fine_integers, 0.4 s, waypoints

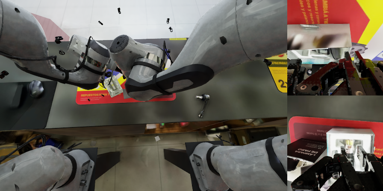R 360 -26 88, 1 -24 -97, -6 97 -24, 27. L 466 20 83, 4 -68 -73, 100 7 0, 14. Camera 77 5 711, 36 -4 -93, -5 -100 2
35985,-2585,8806,1004,-31148,3786,2675,46575,2014,8341,17135,18322,-6789,1372

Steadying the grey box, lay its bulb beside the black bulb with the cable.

36114,-3481,3367,987,-31280,3532,2646,46658,92,6413,17112,18303,-6843,1303
